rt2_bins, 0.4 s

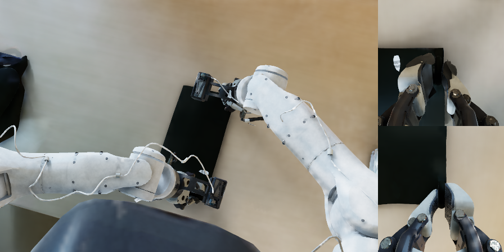R 528 -46 54, 19 34 -92, 98 -5 18, 8. L 238 -32 54, -2 -50 -86, -100 5 0, 9. Camera 193 -25 1025, 22 6 -97, 25 -97 0

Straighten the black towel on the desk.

0 128 126 126 128 128 128 255 128 126 126 128 128 128 255
